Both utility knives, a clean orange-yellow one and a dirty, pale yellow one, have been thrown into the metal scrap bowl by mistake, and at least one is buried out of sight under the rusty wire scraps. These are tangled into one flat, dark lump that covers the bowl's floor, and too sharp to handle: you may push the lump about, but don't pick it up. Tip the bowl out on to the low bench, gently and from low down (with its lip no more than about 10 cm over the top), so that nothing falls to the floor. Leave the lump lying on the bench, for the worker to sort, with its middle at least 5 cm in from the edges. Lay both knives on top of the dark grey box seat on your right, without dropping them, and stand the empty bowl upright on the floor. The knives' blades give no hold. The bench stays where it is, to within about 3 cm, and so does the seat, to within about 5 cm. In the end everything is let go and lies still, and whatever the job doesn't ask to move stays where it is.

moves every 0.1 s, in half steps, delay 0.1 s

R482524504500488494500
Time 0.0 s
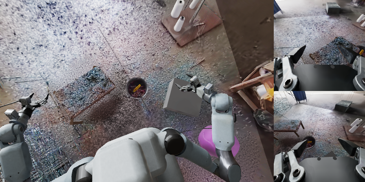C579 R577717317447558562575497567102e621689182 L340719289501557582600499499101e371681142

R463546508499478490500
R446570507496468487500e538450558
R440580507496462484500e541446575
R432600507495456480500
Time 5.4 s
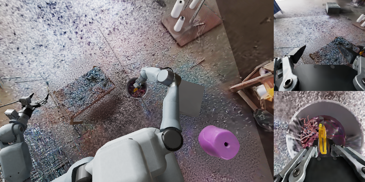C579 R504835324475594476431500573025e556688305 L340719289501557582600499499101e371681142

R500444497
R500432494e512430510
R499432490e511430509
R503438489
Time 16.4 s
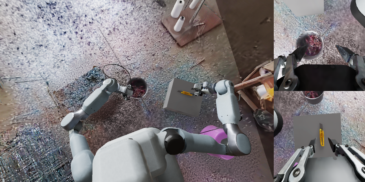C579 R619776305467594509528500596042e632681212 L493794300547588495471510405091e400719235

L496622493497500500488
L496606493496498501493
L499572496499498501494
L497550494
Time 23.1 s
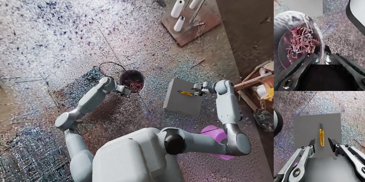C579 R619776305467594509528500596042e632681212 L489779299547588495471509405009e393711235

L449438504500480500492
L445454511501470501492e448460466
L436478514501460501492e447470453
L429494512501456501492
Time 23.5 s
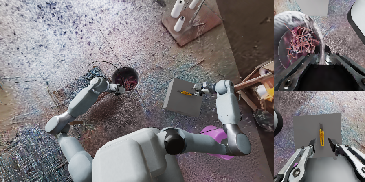C579 R619776305467594509528500596042e632681212 L478767301547588503489510401009e384705230

L432504510500454500492
L435504510500454500492
L435502513500454500491
L432502512500452500491
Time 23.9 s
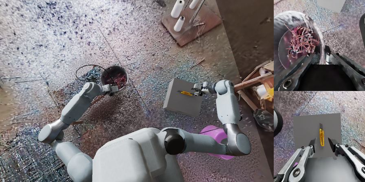C579 R619776305467594509528500596042e632681212 L465767304544588519522510403009e376701219

L415508512500452506491
L404512512500450508491e468372489
L415508512498454504491e481418483
L432500515500458500491
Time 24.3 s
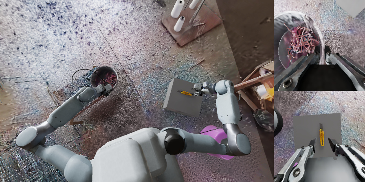C579 R619776305467594509528500596042e632681212 L451767307536587533555509417009e367678216

L448490524504458493491
L458484526506458489491e488496470
L474474530508458482491e491492473
L478468535510460479491
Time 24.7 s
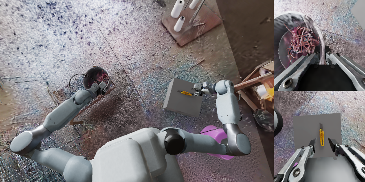C579 R619776305467594509528500596042e632681212 L442765312530584545578505438009e365675210

L481466538512460478491
L485466536510462476491
L488468536510462476491e497498489
L483466538512460478491e497496494
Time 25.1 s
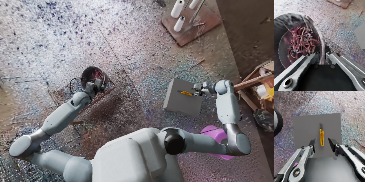C579 R619776305467594509528500596042e632681212 L439758320528575559593494464009e363677206

L481468535510462479491
L482466534509462475491
L478466529508464470491
L474466528508466470491
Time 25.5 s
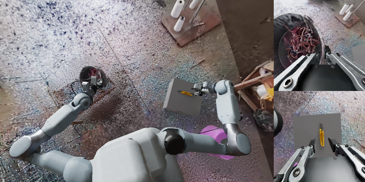C579 R619776305467594509528500596042e632681212 L435751327522566571597478490009e363678204

L464466523505468468491
L464464520505470465491
L457464522505468465491
L457466522505470465491
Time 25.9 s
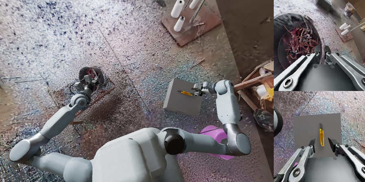C579 R619776305467594509528500596042e632681212 L429744331520559578589455512010e362680200

L457466513508474465491
L453466506511478465491
L451474489518484464491
L448478477525490465491
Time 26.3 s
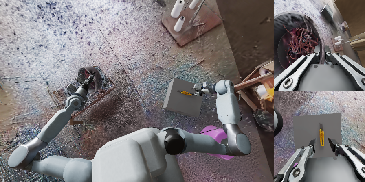C579 R619776305467594509528500596042e632681212 L421737333520549585570433522010e361681192

L444490462526494470491
L445496456528498471491
L446502452528500471491
L445510451526498475491
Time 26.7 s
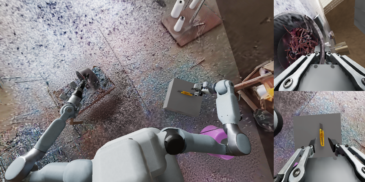C579 R619776305467594509528500596042e632681212 L411732326526525593552415508010e361681177

L450514453523498478491
L456512456519500479491
L461508462516500482491
L464504465516500485491
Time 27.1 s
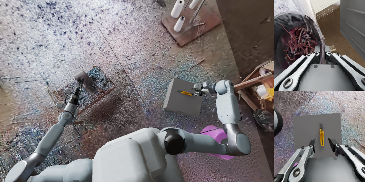C579 R619776305467594509528500596042e632681212 L402733318528505596537407494009e362681171

L471500470514500486491
L471500470513500488491
L475498474512500489491
L478500477510500490491
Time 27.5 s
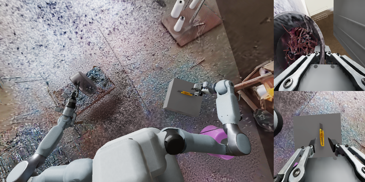C579 R619776305467594509528500596042e632681212 L397732312528492596528405484009e362682170

L486500483507500493491
L493500487504502496491
L499500493
L499500496
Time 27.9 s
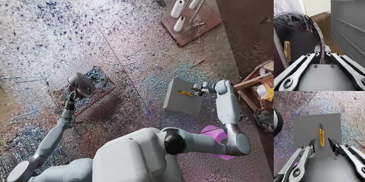C579 R619776305467594509528500596042e632681212 L394732309527488595524405481009e362683169

L502500496
L503500497
L503500497
L503500497
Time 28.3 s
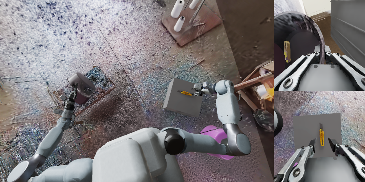C579 R619776305467594509528500596042e632681212 L393732309528487595524405481009e362683169

L503502497
hold
hold
hold
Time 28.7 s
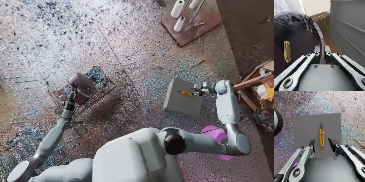C579 R619776305467594509528500596042e632681212 L394732309528487595524405480009e362683170

hold
L518500508
L535500516501500499491
L555498525
L564498530503502497491
L569498531
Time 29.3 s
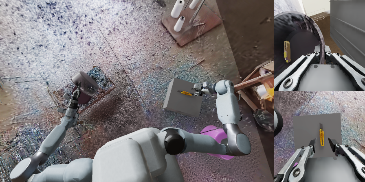C579 R619776305467594509528500596042e632681212 L401732313528486595523405479009e362686173

L573498533502502496491
L557498523504502493491
L545498515507502490491
L517502503509500489491
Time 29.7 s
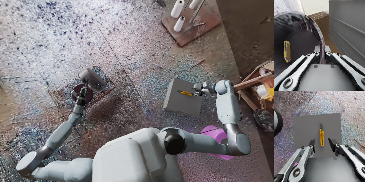C579 R619776305467594509528500596042e632681212 L414732318529482594519405476009e363692180

L502504493512500486491
L486506486513500485491
L483510483515500483491
L481510483513498485491
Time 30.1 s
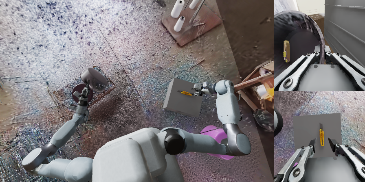C579 R619776305467594509528500596042e632681212 L414732316527471592509406468009e365697182

L483510485512500486491e516538496
L488508490510500488492e517538495
L489506494509498489492
L504504504506498492492
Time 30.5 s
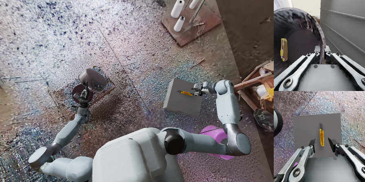C579 R619776305467594509528500596042e632681212 L411733313523461589500408460009e368704183

L515502513504500493492
L525498520
L526498522
L521498519501500499492e514526503
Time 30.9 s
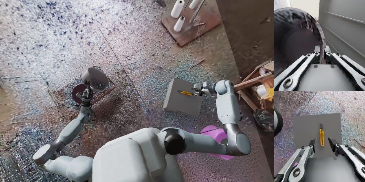C579 R619776305467594509528500596042e632681212 L415734315522458588496410457009e370709185

L514496514e514524498
L504500507
hold
hold
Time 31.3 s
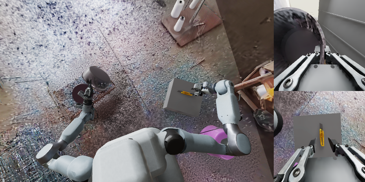C579 R619776305467594509528500596042e632681212 L417734318521457588496410457009e372712186

hold
L512490510500502503492
L525478518498504504492
L541464519498506507492
Re503476506 L549460517495506513492
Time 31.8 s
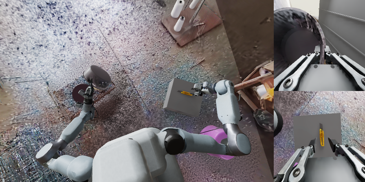C579 R619776305467594509528500596042e632681212 L421732320524458588497409458009e372711187

Re504472507 L561462509491506522492
R503502497 L569460503488506528492
R472500508501496501500 L579462491482504536492
R442498517501494501500 L584464481478502540492
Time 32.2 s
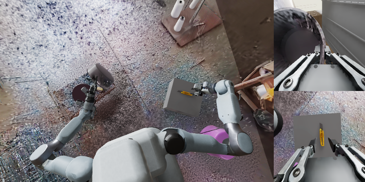C579 R619776305467594509528500596042e632678213 L432727322533472590513407466009e368704186

R415496523501492501500 L588468471476502545492
R405494527501490501500e505474537 L594472466476504548492
R388494530500486503500e504472551 L594486460478508549492e489466500
R376496529500484503500 L596500459478510549492e494482517
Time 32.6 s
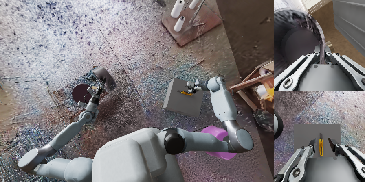C579 R603775310466594509523499597042e633677218 L449725317538502592545412483009e364693185

R366496531500486503500 L592522457480512549492
R363496531500486503500 L596532456482516550492
R363496531500484503500 L596554453479516550492
R365498529500484503500 L596558450480518549492
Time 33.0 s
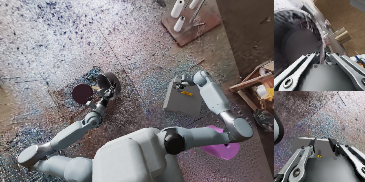C579 R578773318464593506514499599042e632673232 L466732309539532586574433491009e364692193

R366498531501486501500 L596564450480520549492
R366500528501486501500 L592566451482520550492
R366502525500484503500 L590566453482520550492
R368502524499484501500 L587570453480520549492
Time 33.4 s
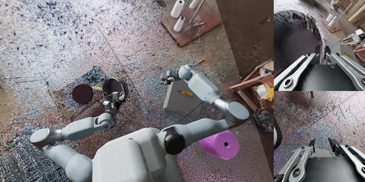C579 R551771326462592505504496600042e627667253 L484746299533558575592462489009e373697217

R372506519499486501500 L575578457482520545492
R371506515499488501500 L562588461485522542492
R370506508499488501500 L546602462485522536492
R366504504500486503500 L538608464486522532492
